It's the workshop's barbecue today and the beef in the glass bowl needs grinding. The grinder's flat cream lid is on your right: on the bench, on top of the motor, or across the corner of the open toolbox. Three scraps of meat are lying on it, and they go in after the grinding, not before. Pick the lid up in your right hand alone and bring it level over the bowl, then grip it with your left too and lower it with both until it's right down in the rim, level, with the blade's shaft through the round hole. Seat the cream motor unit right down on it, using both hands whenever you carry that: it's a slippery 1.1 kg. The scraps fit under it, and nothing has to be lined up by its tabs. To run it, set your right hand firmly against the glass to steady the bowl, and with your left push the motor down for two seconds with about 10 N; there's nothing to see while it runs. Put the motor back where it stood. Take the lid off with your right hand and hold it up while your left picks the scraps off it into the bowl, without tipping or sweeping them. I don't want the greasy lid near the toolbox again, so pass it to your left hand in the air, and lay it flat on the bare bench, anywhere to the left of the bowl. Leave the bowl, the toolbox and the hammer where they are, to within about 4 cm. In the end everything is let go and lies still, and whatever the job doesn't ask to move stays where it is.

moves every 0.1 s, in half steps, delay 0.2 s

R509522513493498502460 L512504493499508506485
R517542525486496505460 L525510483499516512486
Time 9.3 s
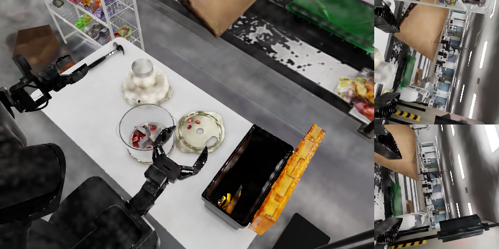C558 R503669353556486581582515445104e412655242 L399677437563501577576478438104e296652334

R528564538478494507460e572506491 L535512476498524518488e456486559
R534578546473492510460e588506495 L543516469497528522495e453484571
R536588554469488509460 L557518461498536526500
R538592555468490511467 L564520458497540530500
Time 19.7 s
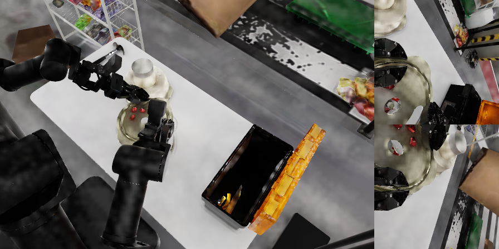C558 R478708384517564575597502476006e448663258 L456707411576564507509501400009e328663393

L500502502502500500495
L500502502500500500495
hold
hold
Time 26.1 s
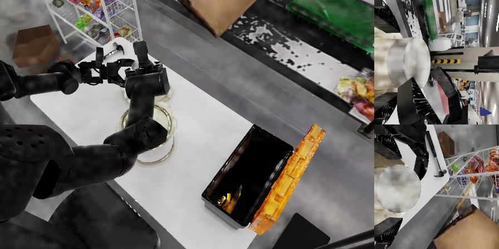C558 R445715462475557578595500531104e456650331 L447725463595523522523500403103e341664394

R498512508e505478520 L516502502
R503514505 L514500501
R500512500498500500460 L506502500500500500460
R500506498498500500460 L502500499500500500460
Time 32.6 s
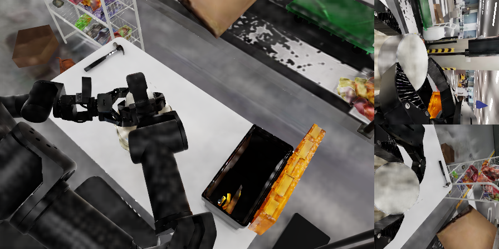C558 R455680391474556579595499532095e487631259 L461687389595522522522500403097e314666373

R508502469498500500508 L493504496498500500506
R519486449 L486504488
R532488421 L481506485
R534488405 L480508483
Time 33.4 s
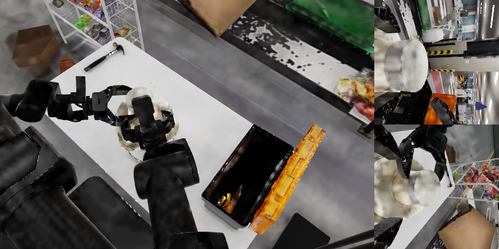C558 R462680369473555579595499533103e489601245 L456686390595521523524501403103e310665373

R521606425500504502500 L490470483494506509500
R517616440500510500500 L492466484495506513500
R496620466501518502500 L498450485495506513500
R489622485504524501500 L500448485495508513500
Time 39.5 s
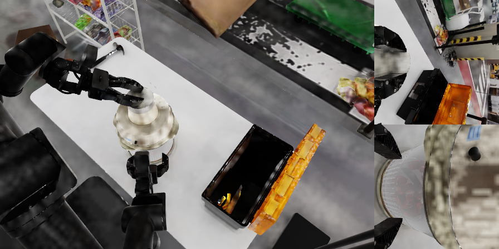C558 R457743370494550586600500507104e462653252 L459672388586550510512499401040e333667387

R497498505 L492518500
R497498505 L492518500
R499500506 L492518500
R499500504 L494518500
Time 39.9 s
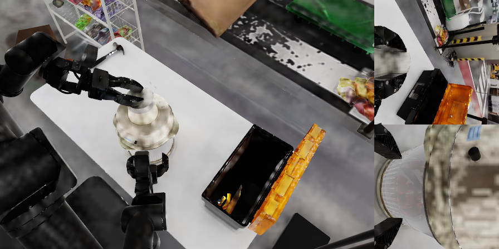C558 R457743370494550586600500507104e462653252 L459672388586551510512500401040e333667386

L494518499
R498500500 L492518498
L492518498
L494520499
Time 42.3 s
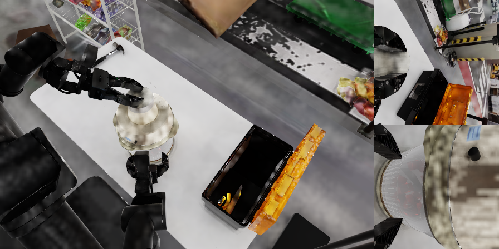C558 R457742370494549587600500507104e463652251 L458672388586551510512500401040e333667387

R514474427496500499500 L483498496
R520456435494494499500 L482496498500498498500e479494509
R526440445494490499500 L482492498e466490514
R536412462494482499500 L477502494501496496540
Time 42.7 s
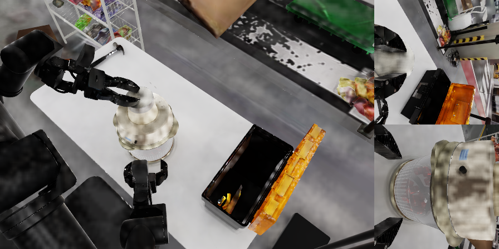C558 R457736358492549587600500510104e468642244 L455671387585552511512500401040e332667386

R538394470492476498500 L476502496500494492540
R541382492493476496500 L467516492500496490540
R530382503493476496500 L465520493503494488535
R517382529495484495500 L463534491503494488524
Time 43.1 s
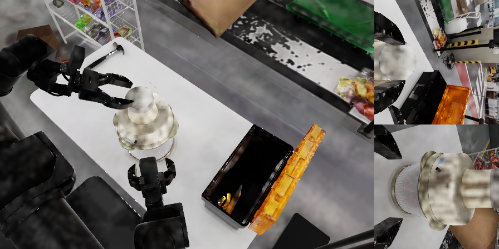C558 R463716351480553582597501523104e481620241 L451670387587547514516500401073e322665387

R506386549495490495500 L466538487501496486514
R487394569 L472550489501496488505
R482402580499500496500 L480554491501496488500
R480410582500504498500 L487552493502496490500
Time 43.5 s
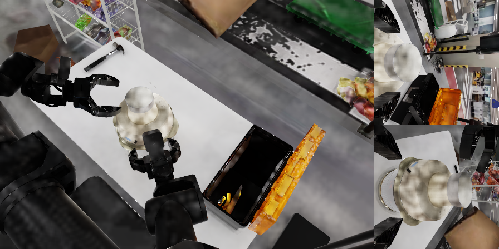C558 R465693357472556578594502533104e489600245 L446674387592535519520500402103e305659385

R480414582501504496500 L491548494502498492500
R486432565 L495536495502498492500
R491442551 L495532497501498494500
R504472526 L497520495
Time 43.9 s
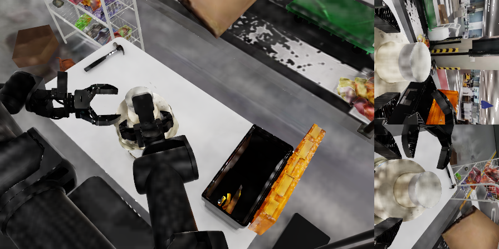C558 R459676373473557577595502532104e489604246 L444682386594527522522500403103e299656381

R508488510e496522501 L499508498
R511504499e497512497
R507506498
R507506498
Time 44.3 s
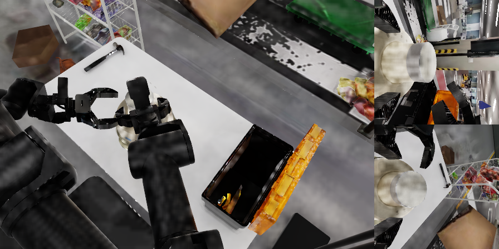C558 R458670378473556578595500532104e488612247 L444686386594525522523500403103e298657380

R507506496
R507504498
R504502499
hold
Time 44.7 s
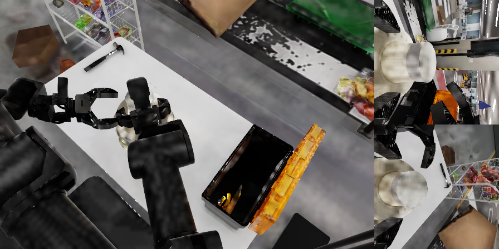C558 R458671378474557578595500532104e488612247 L444686386594525522523500403103e298657380

hold
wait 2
R495516521500502500500 L525502506500500498500
R488530540 L546502514501500496500
R485518533 L538500514
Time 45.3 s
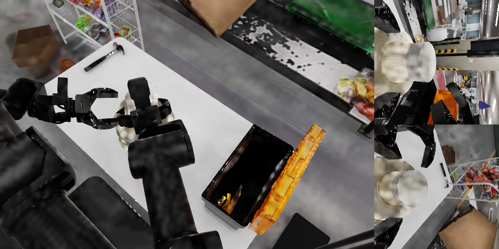C558 R459672378475557578595500531104e488614247 L445686386594525522523500403103e299657380

R489512526 L533500510
R491516527 L533504508500500498500
R487516526 L531500510
R492510515 L517502506
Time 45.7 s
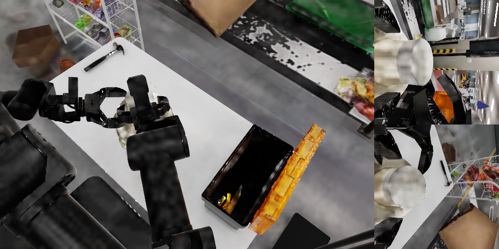C558 R457676385475557578595500530104e486628253 L452686388595523522523500403103e305661379

R495508513 L516502504
R495508513 L517502504
R493508513 L517500506
R495508511 L515502506
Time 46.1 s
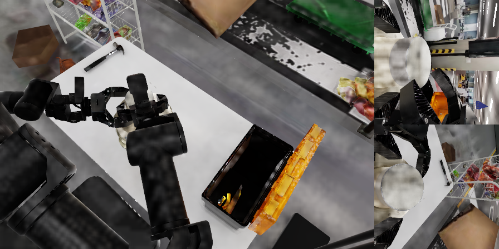C558 R456678388475557578595500530104e485633256 L456687389595522522523500403103e309663379

R495508513 L514504503
R493508513 L516502504
R494506509 L512500503
R497502503498500500460 L506500501500500500460
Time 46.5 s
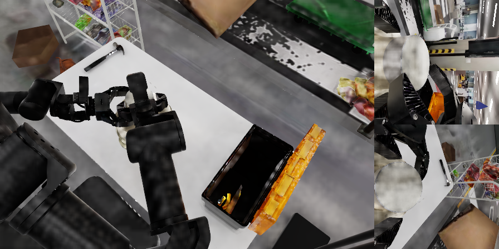C558 R455680391475557578595500530104e484636259 L459687390595522522523500403103e312664379

R498500501498500500460 L502502500500500500460
R498498501500500500460 L502502500500500500460
R500498502502500500460 L502502500500500500460
R500498502502500500460 L502502500500500500460
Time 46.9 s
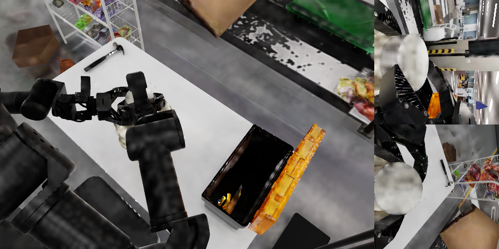C558 R455681391475558578595501530095e484637260 L460687390595522522523500403096e313665379

R500498502500500500460 L500502500500500500460
hold
hold
hold
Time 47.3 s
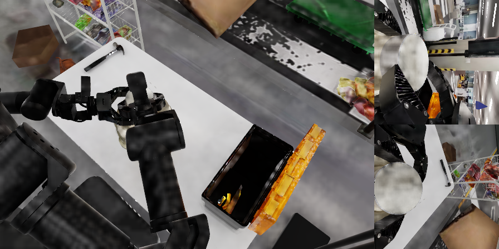C558 R455681391475558578595500530095e484637260 L460687390595522522523500403096e313665379

hold
R500484502 L500486500
R500468502 L500470500
R496452524 L499454522
R496438549 L497440545
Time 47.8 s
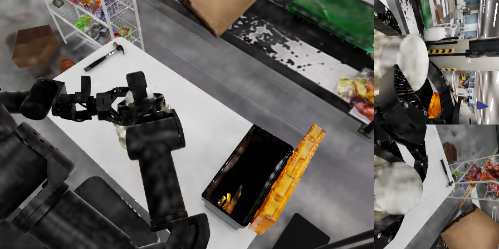C558 R455680391475559577595501530095e484638262 L460687389595523522523500403096e313665379

R493452568506498500490 L494456566
R493474577 L494478575
R493488570 L493490568
R491488570 L491490568
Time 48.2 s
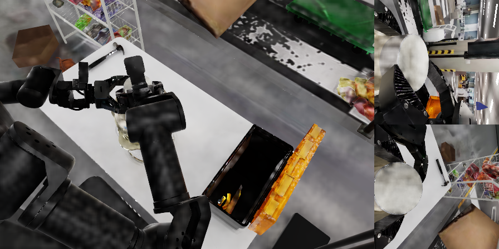C558 R453674400475559577595501530095e485641272 L459680399595523522523499403096e312663384

R490488574 L490490572
R492488572 L493490568
R492488572 L493490568
R492488574 L492490572
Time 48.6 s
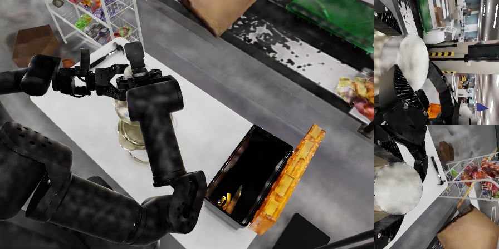C558 R452674414475559577595501530095e484646287 L457680412595523522523499403096e311660389

R493486570 L493488568
R493486570 L493488568
R492486574 L492488572
R492486572 L491486568
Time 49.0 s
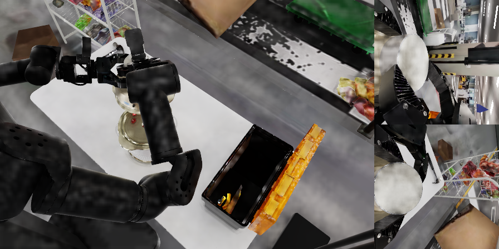C558 R450674427475559577595501530095e481646301 L455681426595523522523499403096e311658393

R492486572 L493488568
R494488575 L492490572
R495488571 L493490568
R494504566 L495506563
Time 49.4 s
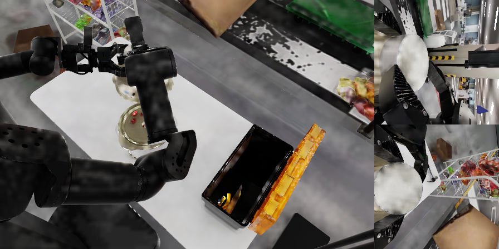C558 R448675441475559577595501530095e478645314 L453681440595523522523499403096e312656397

R495522563 L493524560
R496522550 L495524546
R500532535 L498534533
R501546529 L502548525
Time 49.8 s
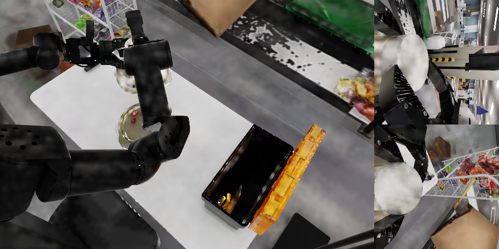C558 R446679453475559577595501530095e474643323 L451686452595523522523499403096e315656399

R501542519 L500544515
R500544515 L501548513
R501550521 L502552517
R500544515 L501548513
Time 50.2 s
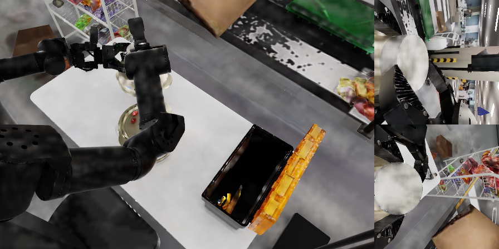C558 R446690458475559577595501531095e470644326 L451696457595523522523499403096e319658398

R500544515e491498512 L499548512
R501550521e485496517 L500552516
R500542516 L501544513
R502534515 L503536513
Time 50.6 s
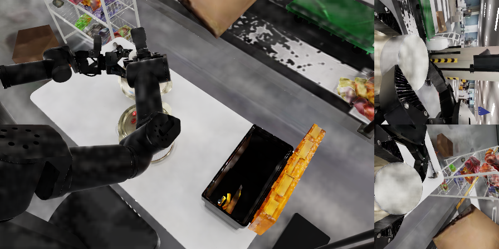C558 R445702460475558577595501530095e467646328 L450708459595523522523500403096e326661397

R504530517 L502532515
R503532513 L501534511
R503524511 L502526509
R503508511 L502510507
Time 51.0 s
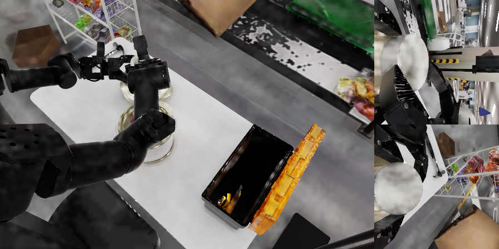C558 R445711462475559577595501531095e462646332 L450717461595523522523499403096e333662396

R502504509 L502506507
R502504509e501490511 L502506507
R502506509e501488511 L503508505
R503500511 L504504507
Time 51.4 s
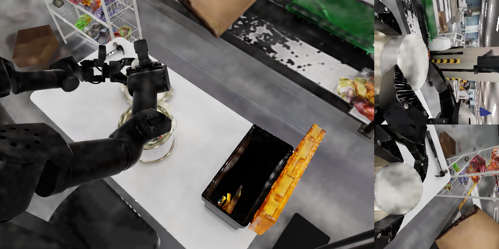C558 R445716463475559577595501530095e460646334 L450722462595523522523499403096e339663396

R503498511 L504502507
R504500509 L504502507
R502502507 L503504505
R501500504
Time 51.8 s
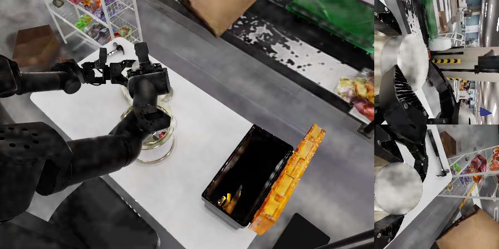C558 R445719463475558577595501531095e459645335 L450725462595523522523500403096e343663397

hold
hold
hold
hold
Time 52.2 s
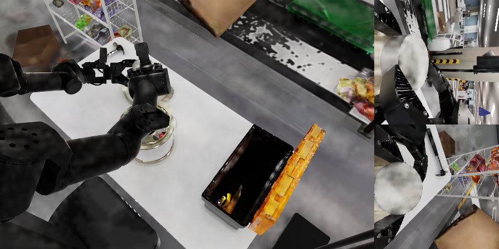C558 R446719464475557578595500531095e458645336 L450725463595522522523500403096e345662397

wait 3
R500498502500500500514 L500504498500500500514
R500500502500500500509 L500504498500500500508
R505486481500500500508 L487502495500500502506
R514474460500500500505 L473496493
R515468446 L460498494
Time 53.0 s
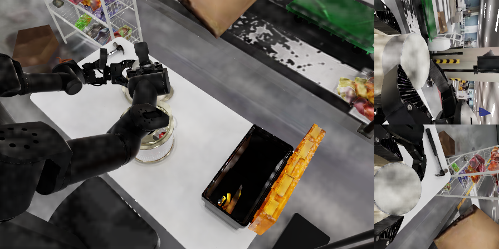C558 R446718464475557578595500531100e459645335 L450725462595522522523500403100e344662397

R508460442500500502500 L463498493
R515464434500504502460 L466482496499502506500
R515470430500508500460 L470472497499504512500
R522482413498512501460 L474442498499506520500
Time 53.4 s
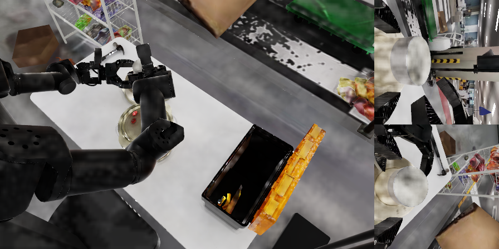C558 R450711453476558578596500529101e470647321 L445724461595523522522499403103e334662396

R525484401498516501460e539504402 L479424495495510528500
R530490394496520501460 L495402488498516533500
R526490395496520501467 L508400484499516539500
R528490396496520501481 L538410470502520542460
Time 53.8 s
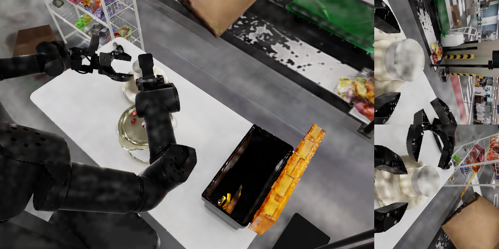C558 R457707435486559579598500517049e479648303 L440713459590541515517499401103e319656402

R529490394496520501493 L559428463504524540460
R529490394496520501500 L582444450505526538460
R530490394498520501500 L596454448507528539460
R530488394498520501500 L601460443507528539469
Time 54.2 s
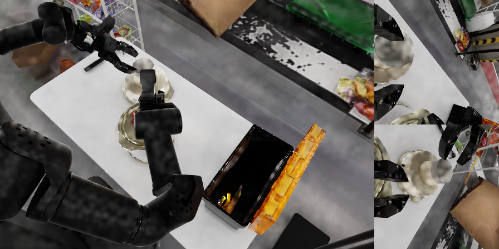C558 R465705413499562579600500501024e483646283 L446701451573569503502501400074e326644416

R531492392496520501500e497466404 L597462448507526539479
R526492403496518501500e494464416 L586466453506522534490
R524494413496518501500 L575470465507520529500
R519494433498514501500 L556478475505514522500
